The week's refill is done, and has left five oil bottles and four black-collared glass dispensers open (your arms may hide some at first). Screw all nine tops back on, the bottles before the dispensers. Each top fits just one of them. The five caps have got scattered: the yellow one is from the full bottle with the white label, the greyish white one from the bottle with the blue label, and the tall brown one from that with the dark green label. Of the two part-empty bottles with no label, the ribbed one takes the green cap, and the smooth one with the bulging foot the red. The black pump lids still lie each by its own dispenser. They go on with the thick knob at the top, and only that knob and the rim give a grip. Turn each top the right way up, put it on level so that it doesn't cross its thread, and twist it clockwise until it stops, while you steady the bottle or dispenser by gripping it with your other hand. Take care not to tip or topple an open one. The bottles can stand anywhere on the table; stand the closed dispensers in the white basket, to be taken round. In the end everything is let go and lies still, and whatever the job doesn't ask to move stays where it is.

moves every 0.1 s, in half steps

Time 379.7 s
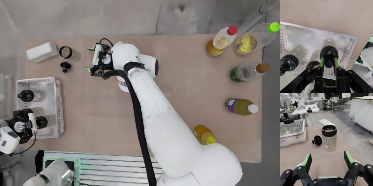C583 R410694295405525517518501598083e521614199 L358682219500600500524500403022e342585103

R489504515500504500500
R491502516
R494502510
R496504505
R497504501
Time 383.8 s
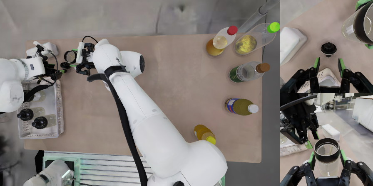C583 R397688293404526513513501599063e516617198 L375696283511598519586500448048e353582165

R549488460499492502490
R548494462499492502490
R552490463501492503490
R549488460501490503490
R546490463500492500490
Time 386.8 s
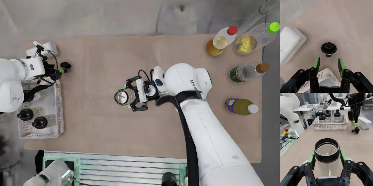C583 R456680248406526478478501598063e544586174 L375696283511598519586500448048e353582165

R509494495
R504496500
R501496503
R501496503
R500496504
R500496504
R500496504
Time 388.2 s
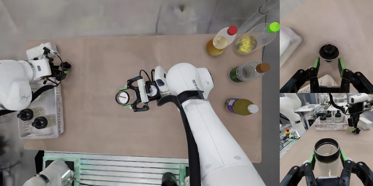C583 R457680248406525477477501597063e545586174 L375707283512598518585500447048e354585170

L504532506
L504524506
L503522508
L502508505
hold
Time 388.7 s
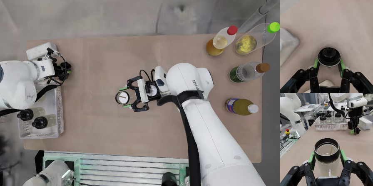C583 R457680248406525478477501597063e545586174 L376711284512598519585500447048e354586173

L501500503498500499460
L501500503498500499460
L501500503498500499460
L500502500500500500464
L500502500500500500472
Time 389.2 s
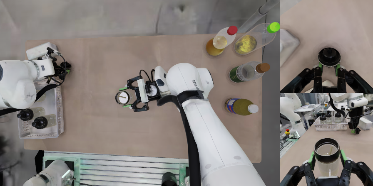C583 R457680248406525478477501597063e545586174 L376711284512598518585499447027e354586173

L500502500500500500473
L500502500500500500473
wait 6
L506456496494498500490
L514412493490496498490
L530392486478492495490
L537416479467486495490
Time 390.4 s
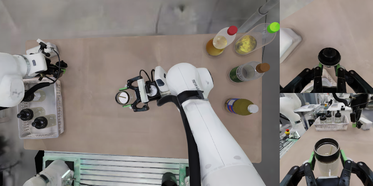C583 R457680248406525478477501597063e545586174 L380696281514599508587491452027e354584169

L544454482464486494490
L546458489466486492490
L544456482466486492490
L543454481466486494490
L544456484466486494490
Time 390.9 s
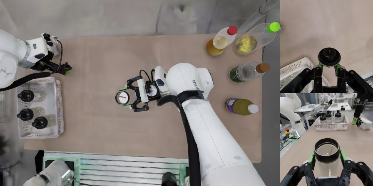C583 R457680248406525478477501597063e545586174 L391686276521596480591473469027e356588177

L544456484466486494490
L544454484464486494490
L544452482464486494490
L544454484466486492490
L542454483466486492490
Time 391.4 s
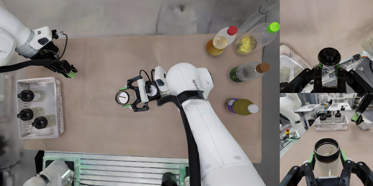C583 R457680248406525478477501597063e545586174 L402678272530585457592462489027e357595188

L540452482466486492490
L542452483466486494490
L542452483466486494490
L542452483466486494490
L542454483466486492490
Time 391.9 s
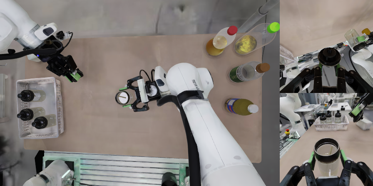C583 R457680248406525478477501597063e545586174 L414667266543564436589457517027e358605198

L542454483466486492490
L544458482466486492490
L544460482466486494490
L545464480466486494490
L545466480466486492490
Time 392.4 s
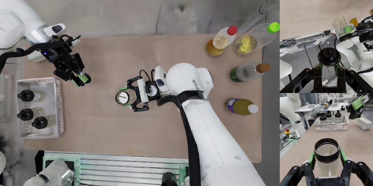C583 R457680248406525478477501597063e545586174 L426659262555539427582461541027e357610202

L546470478466484492490
L547472476464484492490
L550476478466486492490
L550476478466486492490
L550482478466486494490
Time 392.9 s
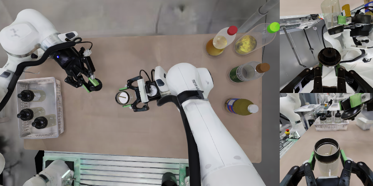C583 R457680248406525478477501597063e545586174 L438654257566515426574470560027e357610202

L551484476466486494490
L551486476466486492490
L553484477466484492490
L551486476466484492490
L549486475468486493490
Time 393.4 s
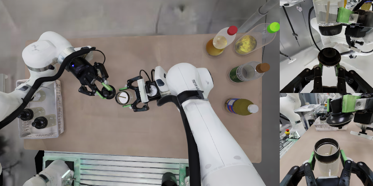C583 R457680248406525478477501597063e545586174 L453652251576485437562489577027e359607200

L530488484482492497490
L524496488486494498490
L521496491484494498490
L528500486483494495490
L518500488491496496490
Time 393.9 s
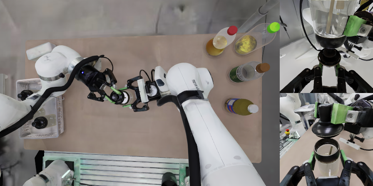C583 R457680248406525478477501597063e545586174 L460654248579474444557499582027e360606199

L505500498
L498506499
L499510497
L500510496498502499490
L502508496
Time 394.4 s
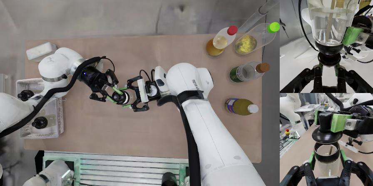C583 R457680248406525478477501597063e545586174 L460657248579473446556501583027e360607200

L502508496
hold
L498496499
L498494499
L499494497
L499494497
L499494497
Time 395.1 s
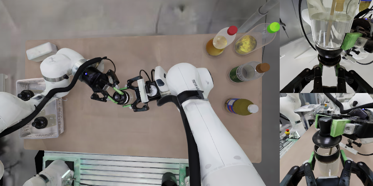C583 R457680248406525478477501597063e545586174 L461658248579473446557500582027e360608200

L499494497
L498496499
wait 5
L501506498
L502512496
L501514498
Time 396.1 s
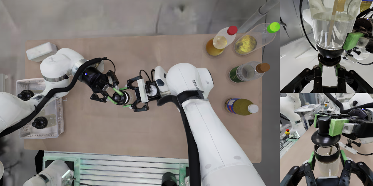C583 R457680248406525478477501597063e545586174 L460658247579473445557500582027e360608200

L503516499
L502514501
L502514501
L504514502
L504516502
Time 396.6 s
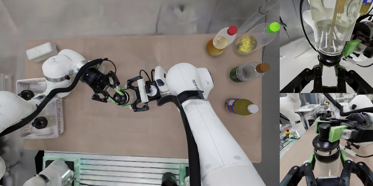C583 R457680248406525477477501597063e545586174 L460661247579473445557501582027e360610201

L504514502
L502516501
L500518500
L500520500
L500514500
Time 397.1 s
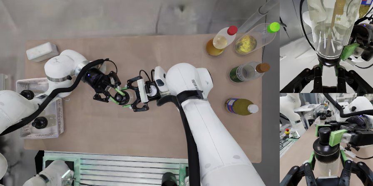C583 R457680248406526478477502597063e545586174 L461663247579472445557500582027e361611202

R500496500 L500512500
R500496500 L498510499
R500496500 L498510499
R500496500 L498512499
L500512500
L500500500
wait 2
R501506498 L500508500
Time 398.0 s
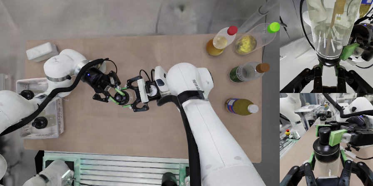C583 R457679248406525477477501597063e545586173 L461662247579472445557500582027e361610202

R501506498 L500508500
L500506500
L499504502
L497504501
hold
hold
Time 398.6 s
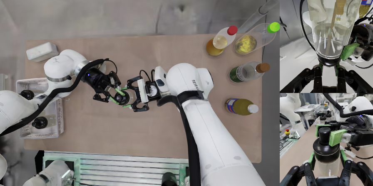C583 R457680248406525478477501597063e545586173 L461663247579473445557500582027e361611202

L500502500501500498521
L499502502501500498521
L499502502498500499521
L500500500500500500514
L503496497500500500505
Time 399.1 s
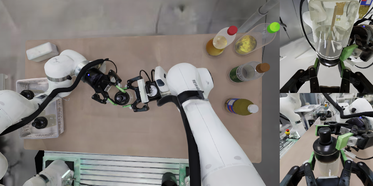C583 R457680248406525477477501597063e545586173 L461664247579472445557500582048e361611202

L503496499
hold
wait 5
L481482514503502503500
L460466529508502506500
L455462531508504506500
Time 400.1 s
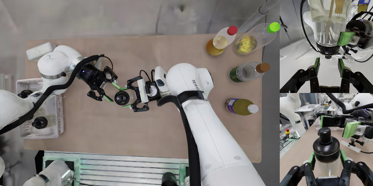C583 R457680248406525478477501597063e545586174 L456658251579476444557499582048e359609201

R500522500 L478488512515506515500
R500546500 L504512495523506523500
R499562502 L511514494530506528500
R498560504 L502508494530508528500
R498546506 L502518496529508525500
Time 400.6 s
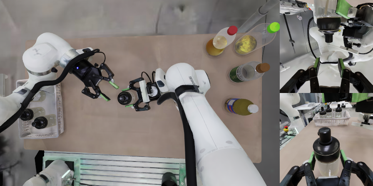C583 R457691247406526477477502597063e543589180 L455659251579502438562494579048e360604196

R498542504 L505518498529508525500
R497530503 L506516496528506527500
R497520503 L504516495528506527500
R497506503 L504514495528506527500
L504516495528508527500
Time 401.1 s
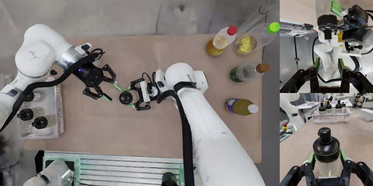C583 R457697247406526477477502597063e542592184 L457663250570538439569490572048e364598189

L503516497530508528500
L503516497528506527500
L501514498528506527500
L502514496528506527500
L501516498528506527500
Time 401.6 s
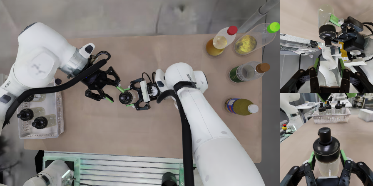C583 R457697248406525477477501597063e542592184 L458666250554567449575489565048e367593181

L503516497529506525500
L502516496528508527500
L502514496530506528500
L501514498530506528500
L500514500529506525500
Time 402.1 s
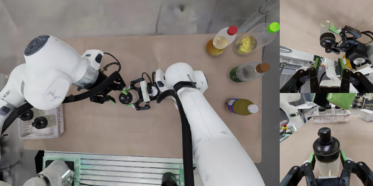C583 R457697248406525478477501597063e542592184 L459670249533589467581491558048e370589174

L500514500528506527500
L502514501528506527500
L503514499530506528500
L500512500530506528500
L500512500530506528500
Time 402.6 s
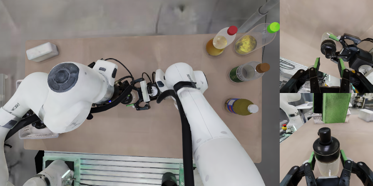C583 R457697248406525478477501597063e542592184 L459672248509599490586497551048e373588168

L500512500528506527500
L499508502517504516500
L497502503505500504500
L495500507
hold
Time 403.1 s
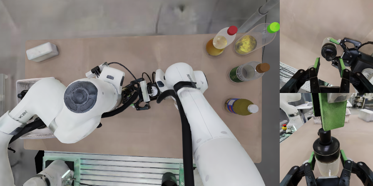C583 R457697248406525478477501597063e542592184 L459674249500600500587500550048e374587167

hold
hold
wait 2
L500512500
L500520500
L500524500
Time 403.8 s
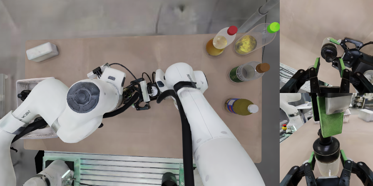C583 R457697248406525478477501597063e542592184 L460676248500600499587500549048e375588167

L500518500502500501500
L500514500
L500514500
L499510502
L499508502
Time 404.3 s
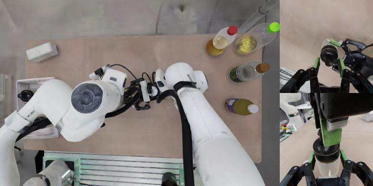C583 R457697248406525478477501597063e542592184 L459680248500600500587500549048e375588167

L500510500
L500508500
L502504501
L501498503502500501460
L500498500502500501460
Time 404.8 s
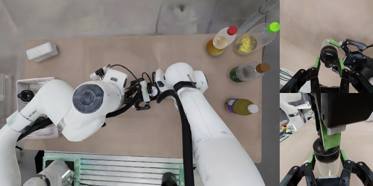C583 R457697248406525478477501597063e542592184 L460681248500600500587500549045e375588167

L500500500500500500460
L500500500500500500464
L500500500500500500473
L500500500500500500478
L500500500500500500478
L500500500500500500478
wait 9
L500502500
hold
hold
hold
hold
hold
hold
hold
L500530500500520500490
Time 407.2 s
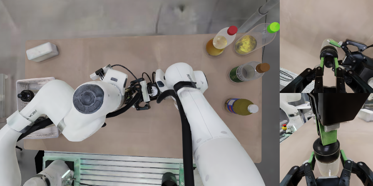C583 R457698248406525478477501597063e542592184 L460681248500600501588500547022e375588167

L500534500500540500490
L498532499500558500490
L498524499497568501490
L496518498497578501490
L496512498497596501490e499504508
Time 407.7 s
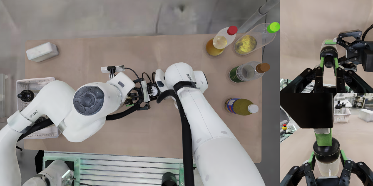C583 R457698247406525477477501597063e542592184 L460682248500600501600500499022e375588167

L498514499497616501490
L497512501497608501490
L497514501499600502490
L497516501497594501490
L497516501497590501490
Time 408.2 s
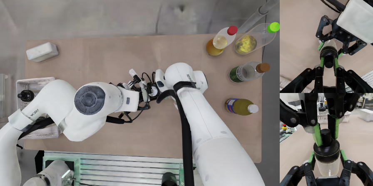C583 R457698248406525477477501597063e542592184 L461682248501600500558500419022e374588169

L496512500497588501490
L495512502499588502490
L495516502499588502490
L495516502499588502490
L495518502499588502490
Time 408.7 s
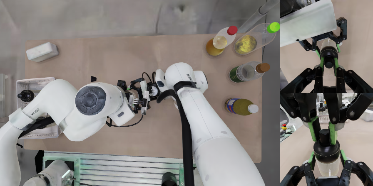C583 R457698248406525478477501597063e542592184 L461682248500600500479500402022e374588170

L494514504499588502490
L494512504499588502490
L500500500500500500490
L500500500500500500490
L500500500502516501490
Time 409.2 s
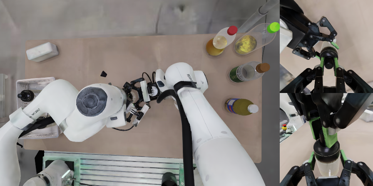C583 R457697248406525477477501597063e542592184 L461682247500600500444500417022e373588170

L499500502500510500490
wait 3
L499504502
L499504502
L499504502
L499502502
hold
L499502502
hold
hold
L499528502
L499532502
L499530502500512500490
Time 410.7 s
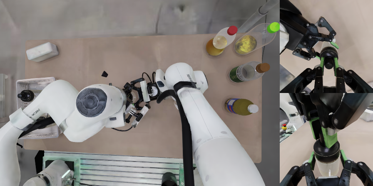C583 R457698248406525478477501597063e542592184 L461683247500600500442500418022e373588170

L499524502500524500490
L500500500500500500490
L500500500500500500490
L500498500
hold
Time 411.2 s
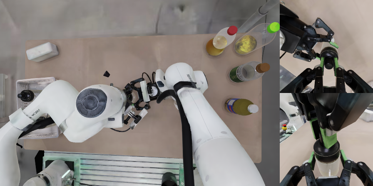C583 R457697248406525478477501597063e542592184 L461682247500600500436500423022e373588170

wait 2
L500496500
L500492500
L500494500
L502496501
R502504501
R502504501
R502504501
R502504501 L502496501
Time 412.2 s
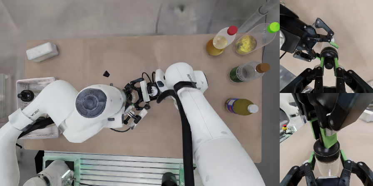C583 R457697248406525477477501597063e542592184 L461682247500600500436500423022e373588170

R502504501
R502504501
R502504501
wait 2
R500504500501500498520
R500504500501500498520
R500504500501500498520
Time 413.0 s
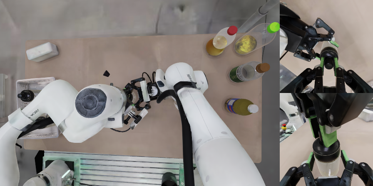C583 R457697248406526478477501597069e542592184 L462681247500600500436500423022e373588170

R499500497500500500514 L496502498
R500498500502500501506 L496506500
L497504501
hold
hold
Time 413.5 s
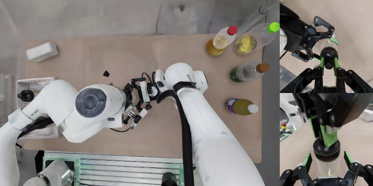C583 R457697248406526478477501597083e543592184 L461682247500600500436500423022e373588170

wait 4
R526496506
R549492512
R560490512 L492472499500494500490
R547492507 L481444499500488500490
R533496503 L473424497500486500490
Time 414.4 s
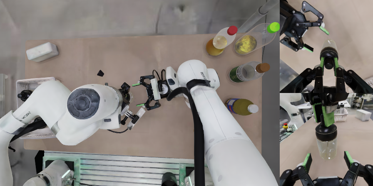C583 R467696250406525478478500597083e546591183 L459674247500600501440501420022e371586167

R519498501 L458438496499480502490
R508500501 L450458496497472501490
R499502497 L453470498497476501490
R498504499 L452468495500478500490
L447468493500474500490
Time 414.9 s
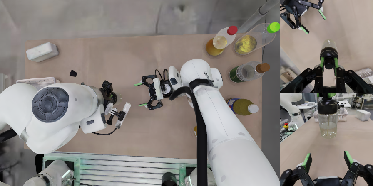C583 R469695250406525478478500597083e546591183 L447663246500600500459500409022e365582159

L441468495500474500490
L437472495498478499490
L438482494498480499490
L431486495500480500490
L454488496500488500490
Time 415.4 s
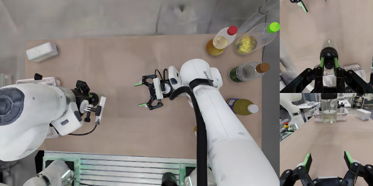C583 R469695251406526478477500597083e546591183 L432657246501600500476500403022e359579150

L457494495499490502490
L444502494499490502490
L421500497500488500490
L448496496500492500490
L456500497500492500490
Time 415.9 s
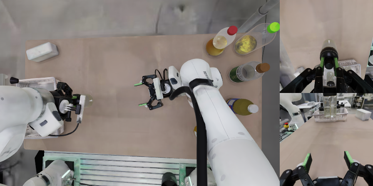C583 R469696251406526478477501597083e546591183 L417656244501600499486500401022e354578142

L447504497499492502490
L421502497502490501490
L448498496502494501490
L457500495500494500490
L447502497500490500490
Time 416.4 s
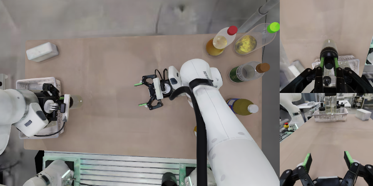C583 R469696251406526478477501597083e546591183 L405656244501600500492500400022e351578136

L421500497500488500490
L448498494500494500490
L457502495499494502490
L446504499499490502490
L421500497499488502490
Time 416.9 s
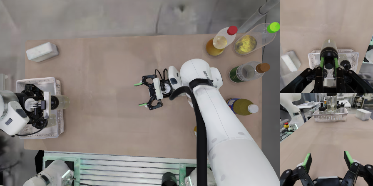C583 R469696251406526478477501597083e546591183 L387657243501600499502499400022e348578130

L448496496502494501490
L455498494501494503490
L444502498499490502490
L420502499499488502490
L447498497499494502490
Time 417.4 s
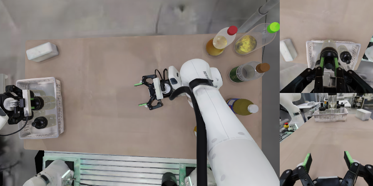C583 R469696251406526478477501597083e546591183 L372656242501600500510499401022e346578125

L455504494501494503490
L443510496499492502490
L419516497499488502490
L453508498502494501490
L483530499
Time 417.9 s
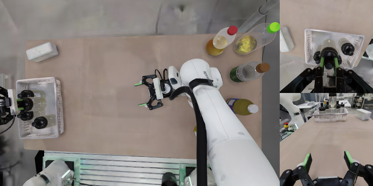C583 R469696251406526478477501597083e546591183 L360659241501600500516500401022e344579122

L492552499501498503490
L482564501
L490534504
L496520505
L499522502
